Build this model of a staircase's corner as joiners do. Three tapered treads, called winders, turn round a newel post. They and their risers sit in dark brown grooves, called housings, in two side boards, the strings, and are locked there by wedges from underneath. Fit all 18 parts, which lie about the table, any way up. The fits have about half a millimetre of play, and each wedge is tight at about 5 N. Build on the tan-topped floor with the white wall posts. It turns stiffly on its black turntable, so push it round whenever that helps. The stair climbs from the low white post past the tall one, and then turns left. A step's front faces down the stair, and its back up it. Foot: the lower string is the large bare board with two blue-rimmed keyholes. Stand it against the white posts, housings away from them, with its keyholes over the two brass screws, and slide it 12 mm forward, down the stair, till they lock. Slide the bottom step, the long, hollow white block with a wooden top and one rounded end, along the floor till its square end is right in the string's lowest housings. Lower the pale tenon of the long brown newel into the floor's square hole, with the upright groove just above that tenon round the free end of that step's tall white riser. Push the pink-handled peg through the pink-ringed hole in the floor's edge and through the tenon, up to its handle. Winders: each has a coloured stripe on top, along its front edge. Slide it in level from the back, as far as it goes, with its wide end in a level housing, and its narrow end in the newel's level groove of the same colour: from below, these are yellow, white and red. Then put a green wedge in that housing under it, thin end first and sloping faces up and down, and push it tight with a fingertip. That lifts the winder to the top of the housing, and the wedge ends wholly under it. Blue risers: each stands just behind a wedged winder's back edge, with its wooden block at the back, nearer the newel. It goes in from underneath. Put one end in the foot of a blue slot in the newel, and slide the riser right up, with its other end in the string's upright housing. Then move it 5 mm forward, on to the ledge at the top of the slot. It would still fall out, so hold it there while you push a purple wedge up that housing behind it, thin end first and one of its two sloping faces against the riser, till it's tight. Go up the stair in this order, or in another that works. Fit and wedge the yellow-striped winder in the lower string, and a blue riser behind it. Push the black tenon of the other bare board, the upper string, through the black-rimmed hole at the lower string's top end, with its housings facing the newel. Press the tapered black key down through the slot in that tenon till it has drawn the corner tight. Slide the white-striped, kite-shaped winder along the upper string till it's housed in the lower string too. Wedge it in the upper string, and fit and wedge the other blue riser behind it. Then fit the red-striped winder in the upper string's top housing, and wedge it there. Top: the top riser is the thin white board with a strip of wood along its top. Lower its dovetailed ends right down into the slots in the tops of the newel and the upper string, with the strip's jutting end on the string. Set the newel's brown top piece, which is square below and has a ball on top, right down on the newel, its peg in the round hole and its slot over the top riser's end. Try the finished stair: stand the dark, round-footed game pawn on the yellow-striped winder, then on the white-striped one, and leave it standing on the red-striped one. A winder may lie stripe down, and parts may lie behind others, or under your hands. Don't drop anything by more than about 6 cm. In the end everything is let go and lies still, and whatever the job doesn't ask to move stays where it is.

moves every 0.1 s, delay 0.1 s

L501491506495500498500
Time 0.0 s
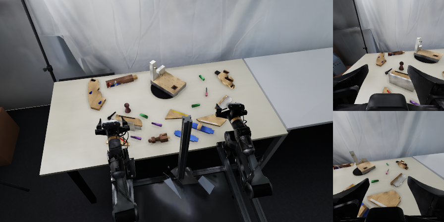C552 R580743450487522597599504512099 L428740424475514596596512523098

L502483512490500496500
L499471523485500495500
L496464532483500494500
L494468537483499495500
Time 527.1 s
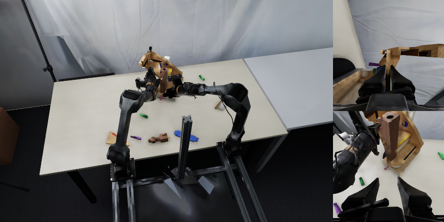C552 R506751480465572560589507544046 L475747525501500600498400500010

L500489510503499498491
L501489511503499498491
L500500500500500500491
L500500500
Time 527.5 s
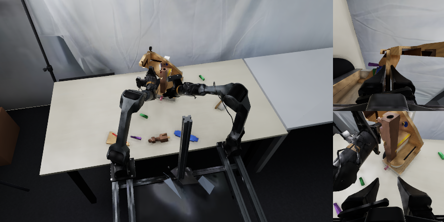C552 R506751480465572560589507544046 L476747527501500600498400500010

hold
L498499500
L498499500
L498499500
R504504505497501500500
R508508511495502500500
R511511519492503502500
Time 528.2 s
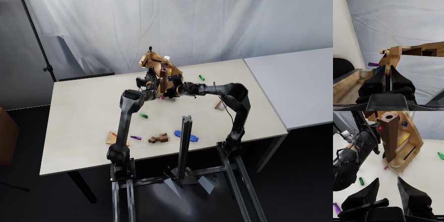C552 R507752480465573559590507544046 L476747527501500600498400500010

R511513525490504503500
R510511529490503505500
R510509531491503507500
R510505534494502509500
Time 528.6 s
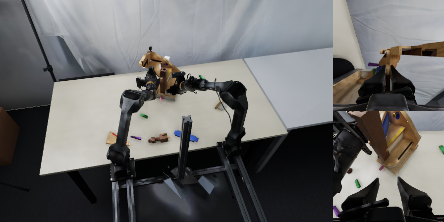C552 R512755488465578553591514539046 L476747527501500600498400500010

R510503536496503510500
R509500535498503509500
R508498532499503509500
R507497527500503507500
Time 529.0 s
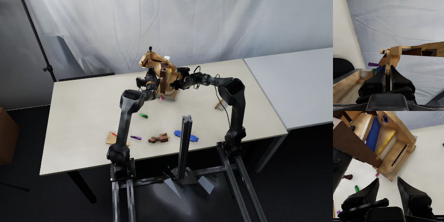C552 R515757498459577549590525535046 L476747527501500600498400500010

R506497522501502506500
R505497519501502505500
R505498517501502504500
R504498515501502504500
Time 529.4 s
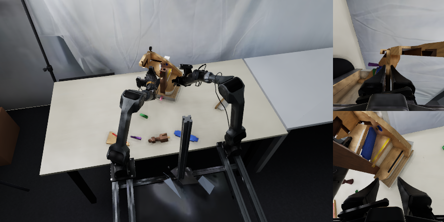C552 R518756504456574550589531533046 L476747527501500600498400500010

R504498514501502503500
R504498513501502503500
R504498513501502503500
R504498513501502503500
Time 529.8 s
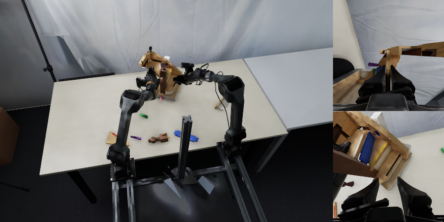C552 R519755507454573551589533532046 L476747527501500600498400500010

R502499510
R501499507
R500499506
R501500505
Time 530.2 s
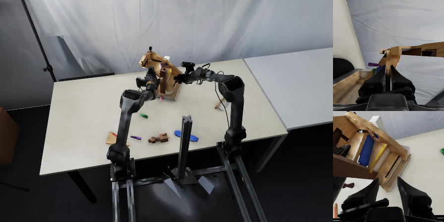C552 R520755508454572552588534532046 L476747527501500600498400500010

R501500505
R501500505
R501500505
R501500505
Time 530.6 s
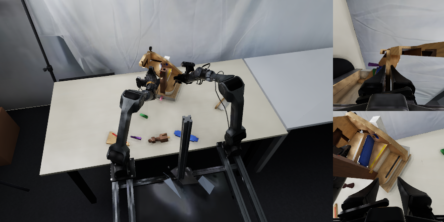C552 R520755508454572552588534532046 L476747527501500600498400500010

R501500505
R501500505
R501500505
R500500504
R500500503
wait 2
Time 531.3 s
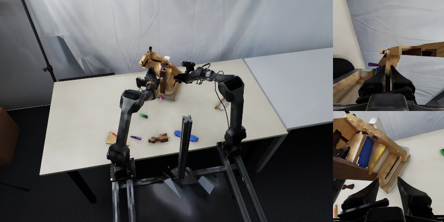C552 R520755510454571553589535531046 L476747527500500600498400500010

hold
L501500501
L501500502
L501500503
L501500503
L501499504
L502500505
L502500505
L502500505
L503500505500499501491
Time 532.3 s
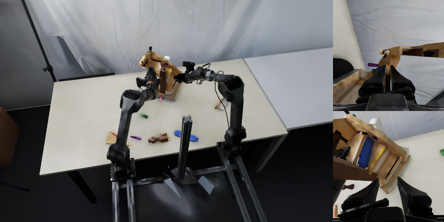C552 R520755510454571553589535531046 L476747528500499600497400499010

L503500505
L503499505
L500500500
hold
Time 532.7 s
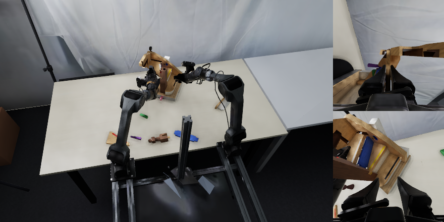C552 R520755510454571553589535531046 L476747528499499600498400499010

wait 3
L501501500499500500491
hold
L501501500
L502501501
L502501501
L502501502
L502501502
L502500503
L503501503
L503500504
L503500505
L503501504
L503500504
L503501504
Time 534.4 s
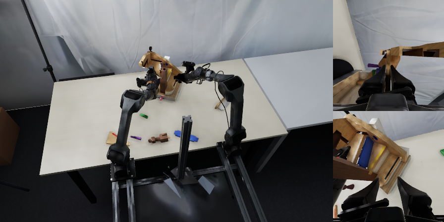C552 R520755510454571553589535531046 L476747528499499600498400499010

L503501504
L503500504
L503500504
L503501504
L503501504
L504502503498501500491
L504503502
L505503502498502501491
L505504501498502501491
L505506501497503501491
L506506500497503501491
L506506500497503501491
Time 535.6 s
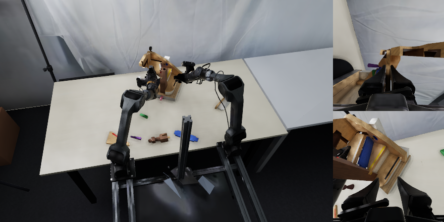C552 R520755510454571553589535531046 L476747528499500600497400500010

L506506500497503501491
L505506500497503501491
L505506500497502501491
L505506500497502502491
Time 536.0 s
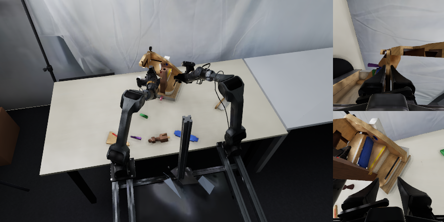C552 R520755510454571553589535531046 L476747528499500600497400500010

L505506500497502502491
L504506500497502502491
L505506500497502502491
L503503500498502501491
L502501500
L503501500498501502491
L504501500497502503491
L504500501498502503491
L504501502498502502491
L504500502
